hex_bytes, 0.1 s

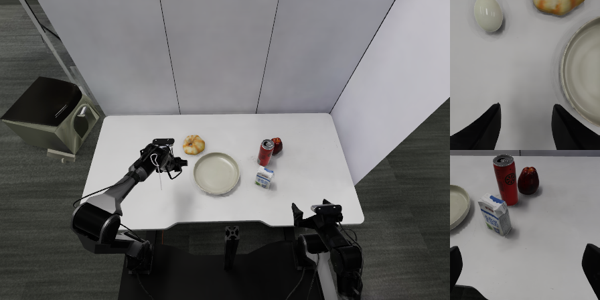R 295 824 309, -14 50 85, 99 4 14, 100. L -193 890 485, 4 94 33, 100 -6 4, 41. Camera 1060, 1 84 54, 100 -2 0

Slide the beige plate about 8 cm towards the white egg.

80080080080080080000080085E8A582D7A37F899E
